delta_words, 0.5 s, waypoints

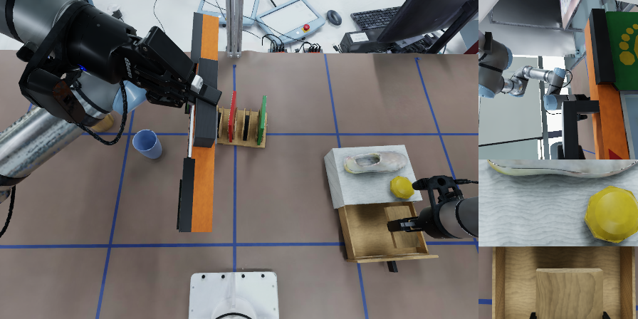R 469 682 58, 0 100 0, 100 0 6, 66. L -35 272 188, 90 30 -31, -28 95 10, 15. Camera 820, 2 94 35, 100 -2 0

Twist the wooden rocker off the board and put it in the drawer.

R down 51 tipaway 0 close 40 L right 0 close 15
